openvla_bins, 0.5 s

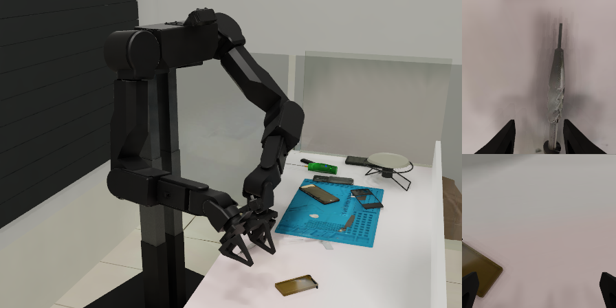R 72 248 1284, 63 69 -35, -59 13 -80, 99. L 77 248 1541, 0 94 35, -75 -23 62, 39. Base. Camera 797, 0 -94 -34

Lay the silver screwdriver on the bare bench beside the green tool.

128 128 128 128 128 128 252 111 137 129 124 132 132 99 128 128 128
